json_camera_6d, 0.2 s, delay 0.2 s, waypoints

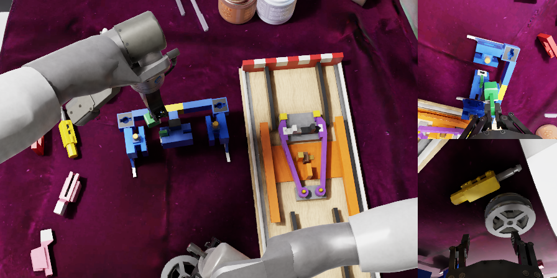R -16 230 1016, -21 18 96, -52 81 -27, 63. L -101 -53 1004, 0 32 95, -46 -84 28, 6. Camera 1113, 0 -32 -95
{"right": {"position": [-0.016, 0.230, 1.016], "rotation": [0.825, 0.559, 0.082, -0.523, 0.810, -0.265], "gripper": 0.063}, "left": {"position": [-0.101, -0.053, 1.004], "rotation": [-0.886, 0.438, -0.151, -0.463, -0.840, 0.282], "gripper": 0.006}}

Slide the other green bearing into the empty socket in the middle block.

{"right": {"position": [-0.016, 0.230, 1.016], "rotation": [0.824, 0.561, 0.082, -0.524, 0.809, -0.267], "gripper": 0.064}, "left": {"position": [-0.048, -0.052, 1.009], "rotation": [-0.947, 0.305, -0.104, -0.322, -0.900, 0.295], "gripper": 0.000}}
